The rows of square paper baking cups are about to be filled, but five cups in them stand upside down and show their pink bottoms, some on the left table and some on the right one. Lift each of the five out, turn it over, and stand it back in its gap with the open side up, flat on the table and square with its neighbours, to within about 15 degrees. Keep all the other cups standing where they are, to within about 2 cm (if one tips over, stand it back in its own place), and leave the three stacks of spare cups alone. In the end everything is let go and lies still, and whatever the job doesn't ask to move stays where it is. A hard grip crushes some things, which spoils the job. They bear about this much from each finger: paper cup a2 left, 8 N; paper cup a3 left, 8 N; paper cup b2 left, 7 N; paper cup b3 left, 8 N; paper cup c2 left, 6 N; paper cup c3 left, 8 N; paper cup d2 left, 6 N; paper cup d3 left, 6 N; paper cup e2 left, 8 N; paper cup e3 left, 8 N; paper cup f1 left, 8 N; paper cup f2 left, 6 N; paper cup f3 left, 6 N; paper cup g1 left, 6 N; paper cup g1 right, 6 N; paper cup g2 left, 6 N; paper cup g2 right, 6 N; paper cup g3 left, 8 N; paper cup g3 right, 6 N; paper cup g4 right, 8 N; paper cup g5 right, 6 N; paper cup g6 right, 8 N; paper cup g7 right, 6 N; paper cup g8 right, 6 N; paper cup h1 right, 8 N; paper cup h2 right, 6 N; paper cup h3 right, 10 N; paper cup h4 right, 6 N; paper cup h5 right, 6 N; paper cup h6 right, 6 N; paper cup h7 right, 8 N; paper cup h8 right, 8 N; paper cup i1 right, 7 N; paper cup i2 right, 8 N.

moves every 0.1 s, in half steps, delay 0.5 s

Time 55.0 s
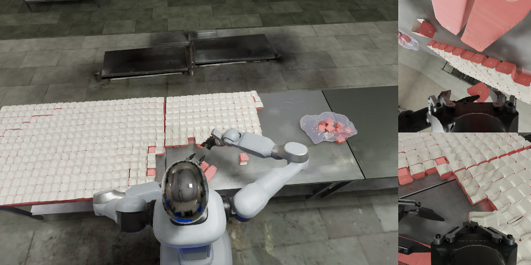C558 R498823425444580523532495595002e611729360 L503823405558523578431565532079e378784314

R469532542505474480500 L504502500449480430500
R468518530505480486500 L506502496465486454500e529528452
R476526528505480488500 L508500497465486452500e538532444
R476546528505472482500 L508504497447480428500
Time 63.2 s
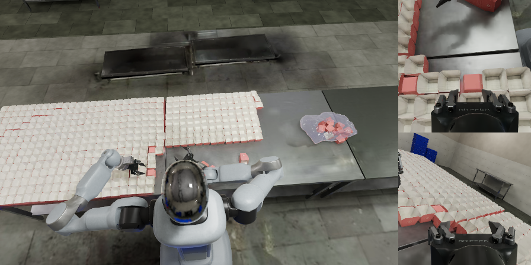C558 R463821413433526569559463571079e598767358 L412837384542589518508516402049e355752288

L500522506
L502512502
L502504504500498500490
L502500502500498500490
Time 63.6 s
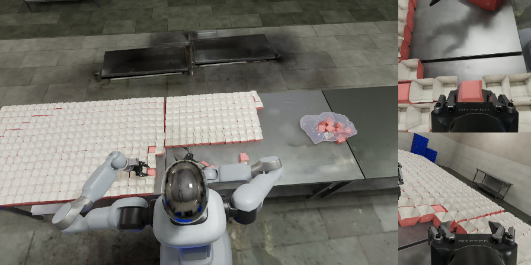C558 R463821413433526569559463571079e598767358 L419845383542589518507516402049e357758289

L502500502500500500493
hold
hold
hold
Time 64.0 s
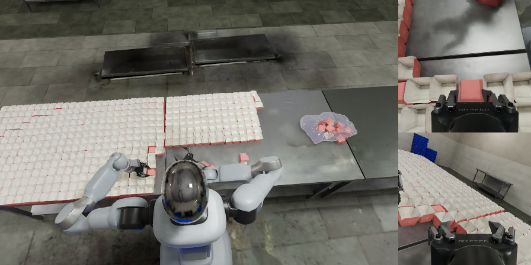C558 R463821413433526569559463571079e598767358 L418848384542589518508516402046e358760290

L502490498
L500482498
L500464498500498500500
L500454496
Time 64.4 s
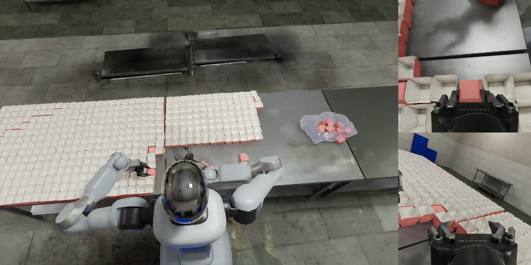C558 R463821413433526569559463571079e598767358 L419848384541589518508516402042e358760290

L502440498
L502434498
L516434523501486490500
L533438544499472482500
L540454555497468482500
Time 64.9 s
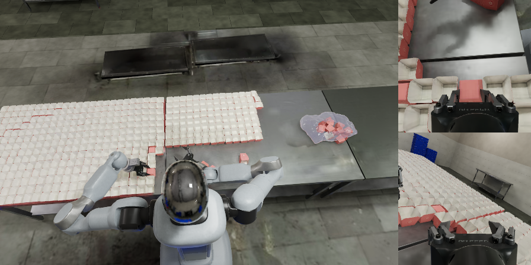C558 R463821413433526569559463571079e598767358 L419842384541589518509516402042e357757290

L542468559499472482500
L535480546499480486500
L533486544499478488500
L542484553499474484500
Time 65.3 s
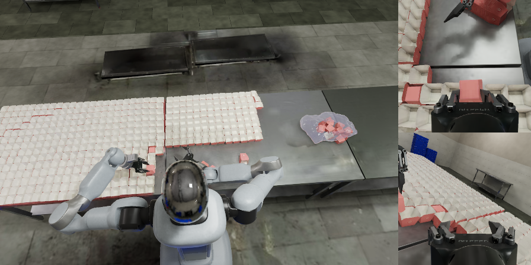C558 R463821413433526569559463571079e598767358 L422829388545587521520514403042e356756290

L539486543499480486500
L537486545499480486500
L545486551497474484500
L541490543497478486500
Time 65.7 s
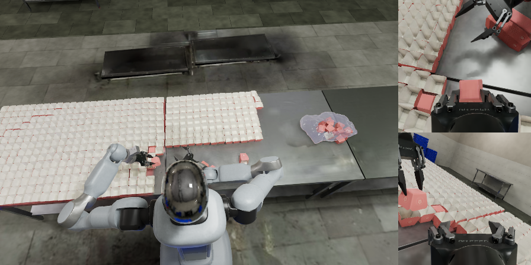C558 R463821413433526569559463571079e598767358 L428825397549583528536510407042e360764294

L523500538497476492500
L543498539497476488500
L542496531497482490500
L545496519499480488500
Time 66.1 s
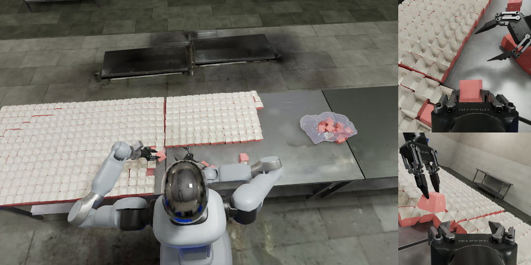C558 R463821413433526569559463571079e598767358 L438821406553577536551504414042e364770298

L551496512499478488500
L558498500497482488500e507510513
L534496500498492494500
L523496490
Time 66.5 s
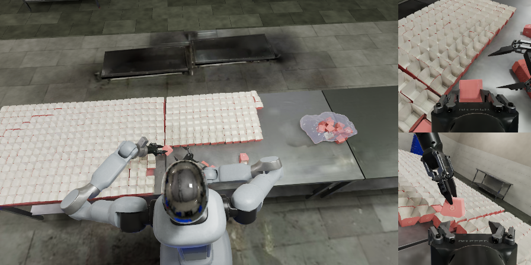C558 R463821413433526569559463571079e598767358 L447819416554572544566496425042e359759307

L519496485
L523496480e489474507
L519496483e487466511
L511498487
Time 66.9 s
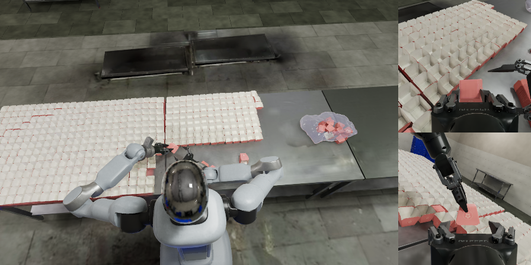C558 R463821413433526569559463571079e598767358 L455819418553569550575491434042e360760309

L511498491
L509496491
L509498491e491476507
L511500489e491470509
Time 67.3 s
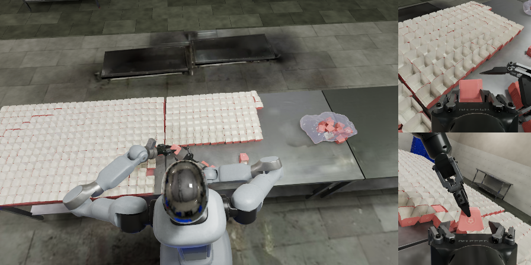C558 R463821413433526569559463571079e598767358 L459819415553568550575490434042e359758310

L507498492
L504498494
hold
hold
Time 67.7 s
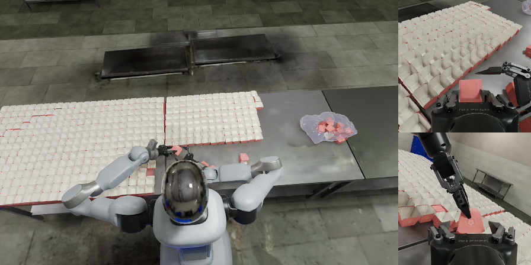C558 R463821413433526569559463571079e598767358 L461818413553568550575490434042e359756311

hold
hold
R500496500500500500464
R502494500500500500464
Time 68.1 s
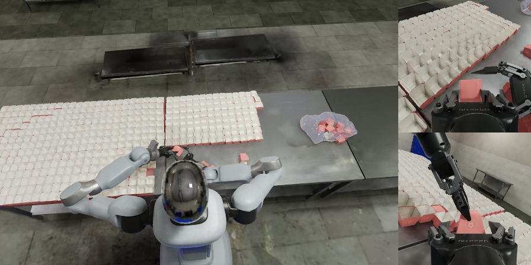C558 R463821413433526569559463571079e598767358 L462818412553568550575490434042e358753312

R502494500500500500473
R502496500500500500491 Le498490504
Le498490504
hold
L500500500500500500507
R498498500500500500507 L500500500500500500507
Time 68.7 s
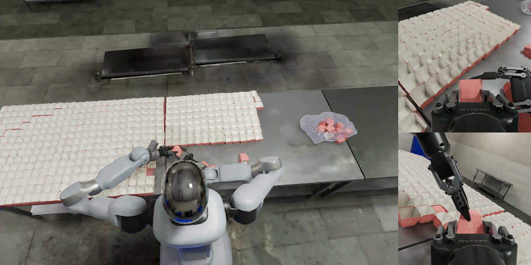C558 R463821413433526570559463571046e598767358 L462818412553568550575490434042e358753312

L490482497500500500506
L484468497e486460495
L488472499e488462499
L503482490500500500467
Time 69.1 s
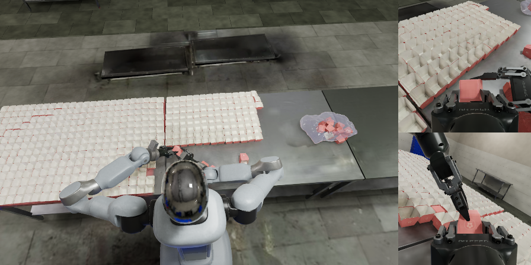C558 R463821413433526570559463571046e598767358 L462818412553568550575490434043e357751313

L511484483500500500467
L511482483500500500476
L509484489500500498493
L507486490e496478504
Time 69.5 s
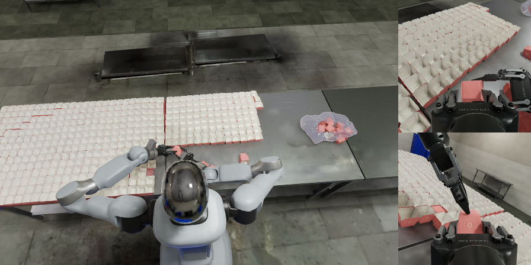C558 R463821413433526569559463571046e598767358 L460814412553568550575490434048e356748312

L507488492e496476506
L505492492
L507492492
L505492492
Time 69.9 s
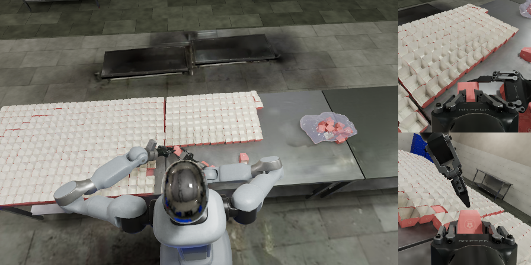C558 R463821413433526569559463571046e598767358 L461811409553568550575490435016e355745312

L505492492
R502500500530488470500 L500496496e498482506
R500500500562478438500 Le497480508
R500502498573474427500
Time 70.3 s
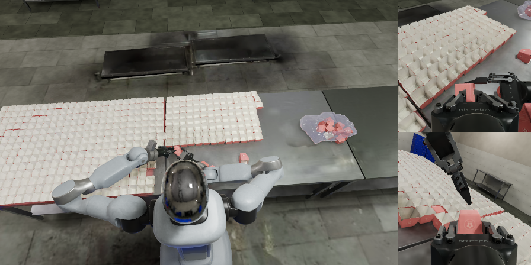C558 R463821413433526569559463571046e598767358 L462809408553568551575490435016e354742312

R496502494571472429500e477462541
R498502494569474429500e473456542
R500504496569476427500
R496502494571472427500
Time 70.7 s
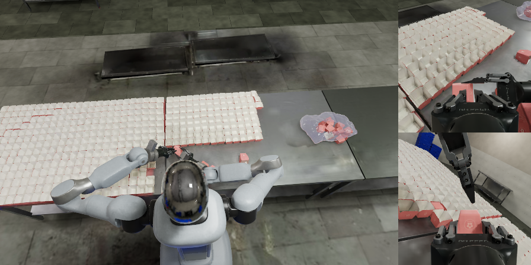C558 R463820414433525570543436563046e597763362 L463808407553568551575490435016e354741312

R502504498573476425500e558616388 Le499482508
R519508509588480414500e546598407 Le499482510
R534508524607480397500e521542457
R540506531620476386500e504506494
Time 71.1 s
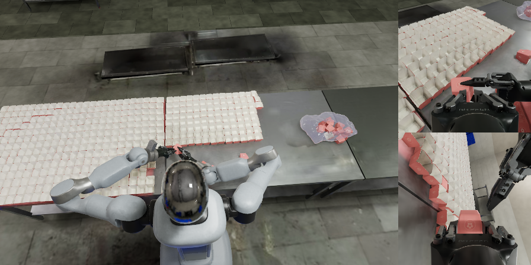C558 R462820413432523570489403521046e593758367 L463808407553568550575490435016e354740312

R538500533628474380500e493486516
R534492534635470379500
R528482534639468379500e475464538
R520472529634464385500e478464535 Le499484508
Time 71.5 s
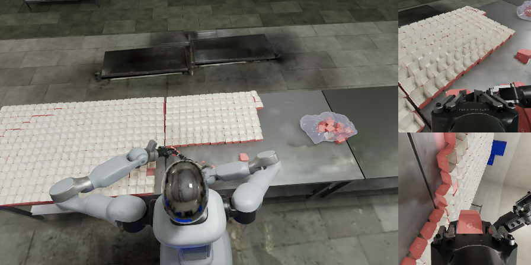C558 R458821409427523564463407491046e595762364 L463808407553568550575490435016e354738313

R520478525628466392500 Le499482508
R513480519583478431500e480470527
R506494506525494480500e498492506
R506504502
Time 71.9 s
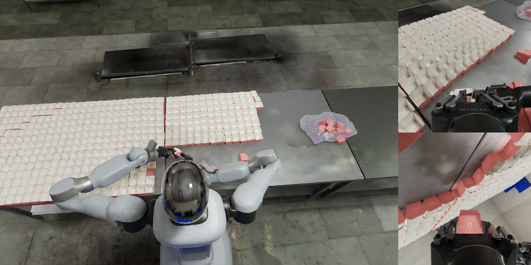C558 R460824410429527565430466437047e593760367 L463808407553568550575490435016e354737313

R504504500
R504504500
R502504500
R502502500
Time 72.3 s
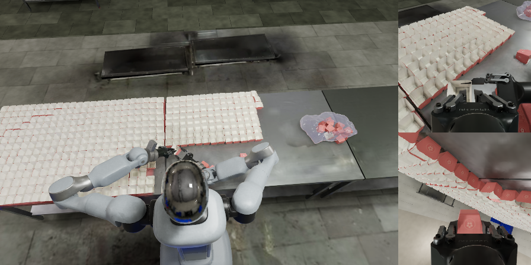C558 R463820413430523568442537428047e589755372 L463808407553568550575490435016e354736314

hold
hold
L508518505
L516536507
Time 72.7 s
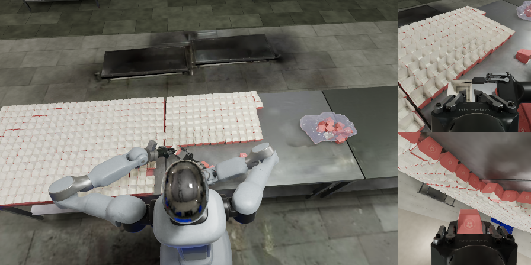C558 R463821413430523568441537428047e589755372 L463808407553568550575490435016e354736314

L520546507
L516542507
L508526505500500502489
L504512502500500502489
L502504502500502500494
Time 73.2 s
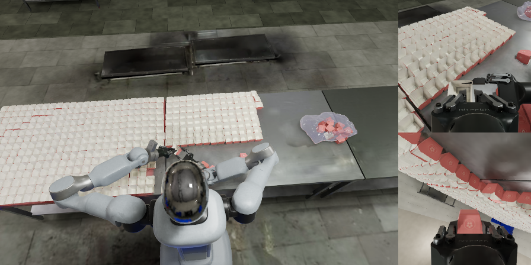C558 R463821413431523568441537428047e589755372 L464811408553568551575490435016e354737316

hold
R500500498500500500533
R502500498500500500533
R500500498500498500524 L477500518e498484502
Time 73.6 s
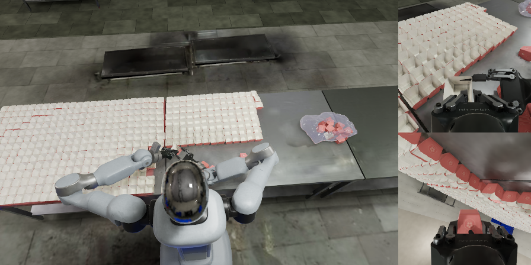C558 R463821413431523568441537428047e589755372 L466816409553568551575490435004e356739319

R502500498500500500507 L453498537e496478498
R502502500 L455498537
R500500500476508524500 L449502511501508508500
R500502500451516549500 L439504490501522514500
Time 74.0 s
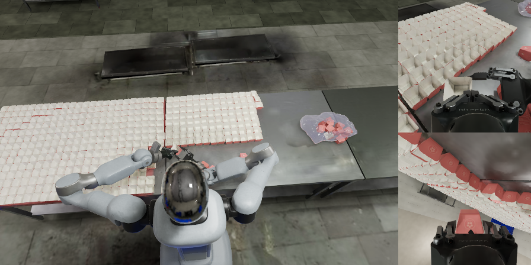C558 R463821413431523568441537428072e589755372 L466816409553568550575490434002e356739319

R502500502455516545500 L432504495501518514500
R502496502457516543500 L443508482501518514500
R500496500448518551500 L444514462503522516500
R500496502455518547500e528552446 L446514464501520514500
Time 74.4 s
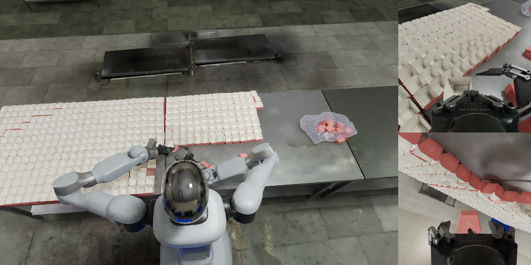C558 R463821413430522568437527427078e590756370 L459816413555569548572491431002e355736318

R500496502455518547500e529562434 L453514461501520512500
R504500500448520553500 L451514457503522514500
R504496502455518549500 L453516457501520512500
R502496502455518547500e513554433 L461516455501522512500
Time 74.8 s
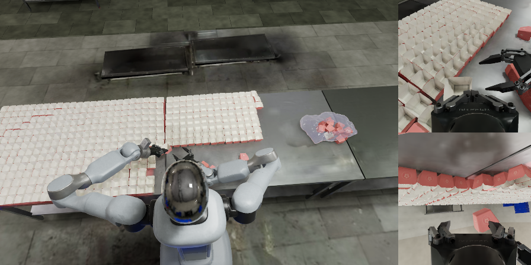C558 R463822413431523568428476435078e594762364 L447818408553574541561500421002e353732313

R502498504450520551500e512564419 L455520451501522514500
R504498502453518549500 L459518453501520514500
R504498502453518549500 L463520453501522514500
R504498504448520553500e495550427 L463522449501524514500
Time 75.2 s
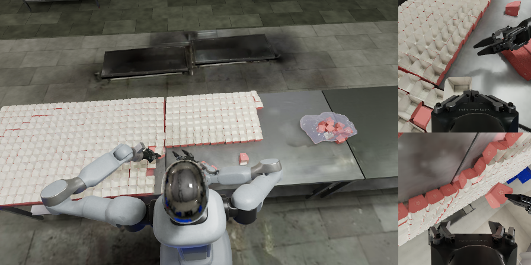C558 R463821412431523569437434460078e599772353 L437821400552579534547506412002e351729306

R502498502455518547500e491552425 L463522453501520512500
R504498504455518549500 L469530458501522512500
R502498504448520555500 L469542454501524514500
R504500504455518545500 L473542458499520512500
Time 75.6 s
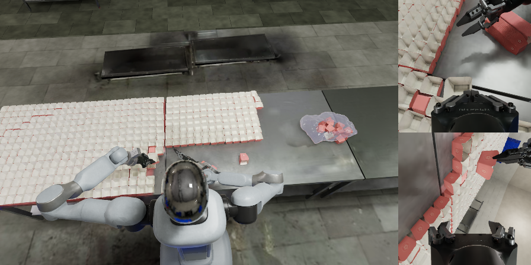C558 R463821413432524569463407496078e600782340 L428825390548584527532512406002e350727300

R504498504459516541500e478536440 L486544477500510506500
R504498504459516541500e476534442 L496546494
R504500504463516536500 L498546496
R502500504472512528500 L498538498
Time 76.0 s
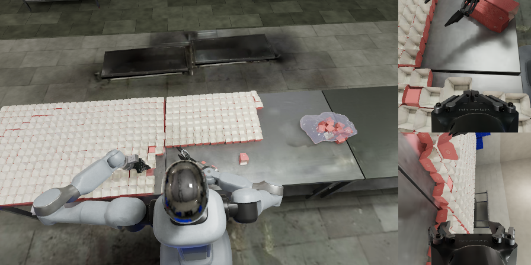C558 R462821412432524569496404529078e598789329 L422831383544587521516516403002e350727297

R502498502483508519500 L498524500
R504500502481508519500 L498520500
R502500502476508524500 L498520500
R500496504478508523500 L500520498
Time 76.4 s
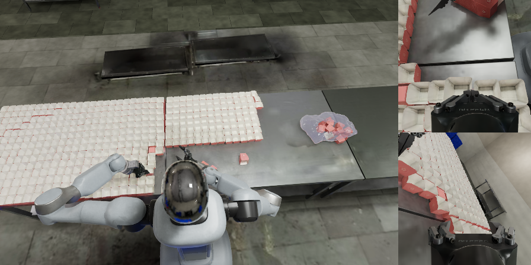C558 R463821412433525570531424557078e594796318 L420840379542589519509516402002e350727298

R502500504483508517500 L500514500
R502502502485508515500 L500512500
R502502500485506517500 L498514500
R502502502485506517500 L500514498
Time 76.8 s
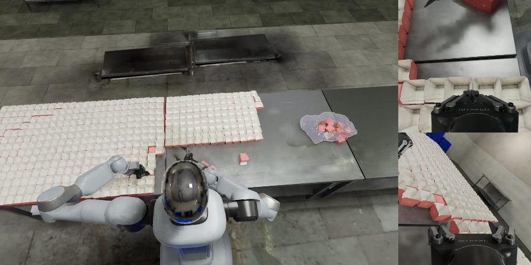C558 R463820412432525569545440566078e591798313 L419845379542589519509516402002e351728300

R504502504485506513500 L500512498
R502502502491504507500 L500508498
Re491506487 L500504500e500510498
Re493504491 Le500510496
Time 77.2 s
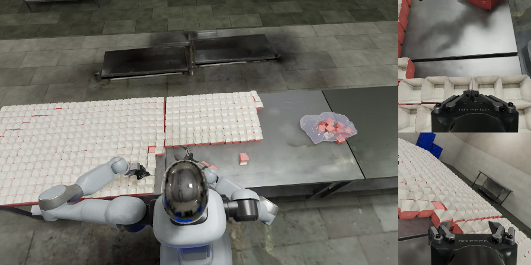C558 R462820412432525569555455570078e589800310 L419847379542589519509516402002e351729302

hold
L496502498
L496502498
hold
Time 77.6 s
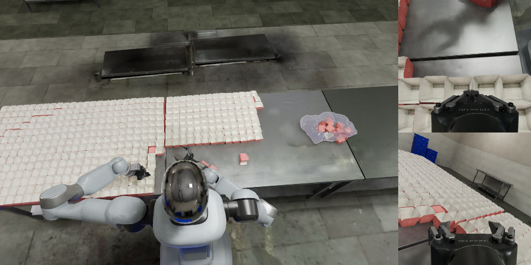C558 R463821413433525569559462571078e588801307 L420849379542589519509516402002e351730302

hold
L498500500498500500508
L500500502500500500508
L502492504500500500506
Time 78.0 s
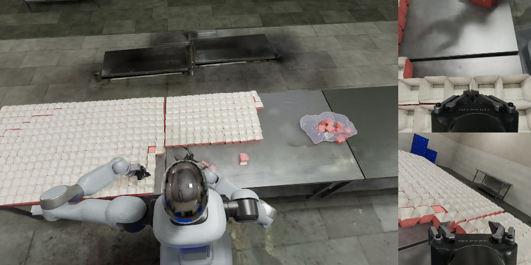C558 R463821413433525569559463571078e587802306 L420849379542589519509516402002e351731302

L504486500
L502460500
L502440500
L500442532502498500539
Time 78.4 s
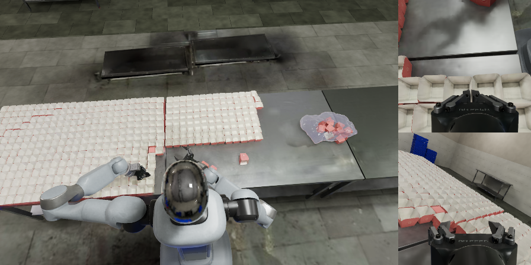C558 R463820413433525570559463571078e587802306 L419849379542589518509516402008e351731301

L498456556502500498539
L494470558502500498529
L490480563500498500510
L491486568
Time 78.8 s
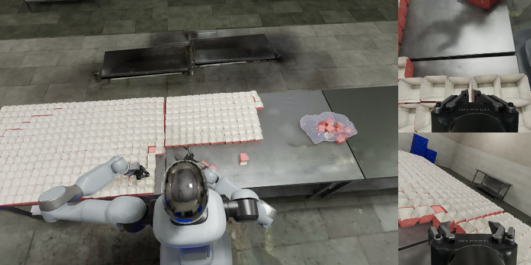C558 R463821413433525570559463571078e587802306 L419844378541589517509515402009e351730301

L489486569
L485490567e510524537
L487490573e513528541
L489492569502498498500
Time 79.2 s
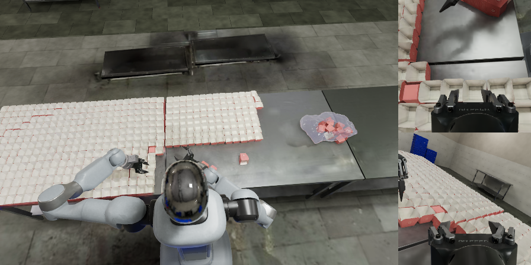C558 R463821413433525570559463571078e587802306 L418837387541589518509516402047e351730303

L485498567
L488500565
L490498565
L489498541500498500500
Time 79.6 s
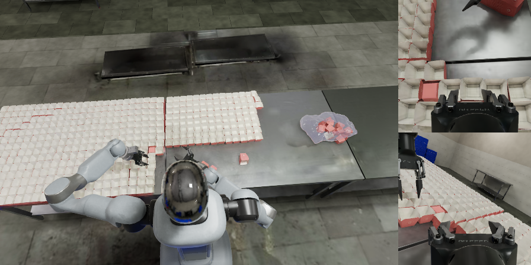C558 R463821413433525570559463571078e587802306 L416835400541589518510515402048e353733312

L492504532
L494508530
L498508530
L494506524
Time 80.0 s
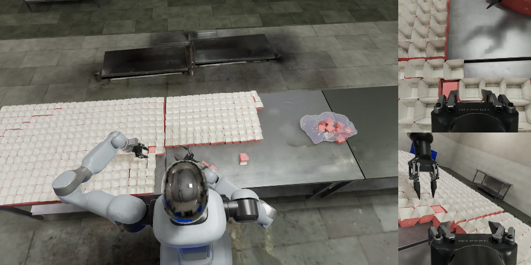C558 R463821413433525570559463571078e587802306 L414835415542589518510516402048e356737321

L497504520
L497504516
L499502514e506512504
L499502512500498500500e504512504
